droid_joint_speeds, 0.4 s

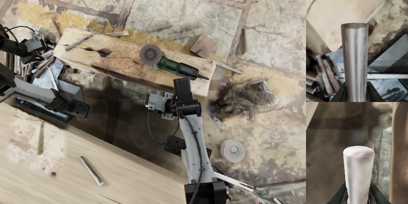R joints 27 68 41 -51 -41 -69, 137 -115 117, -15 66 -74, 98 20 -2, 21. L joints 56 97 65 -61 10 99, 182 524 66, 12 -15 -98, -67 -74 3, 20. Camera 93 -202 872, 7 14 -99, 34 -93 -10

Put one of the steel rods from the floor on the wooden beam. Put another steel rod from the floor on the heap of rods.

[0.41, 0.16, -0.02, 0.68, 0.10, 0.19, 1.00, 0.19, 0.41, 0.32, 0.05, 0.06, -0.05, 1.00]
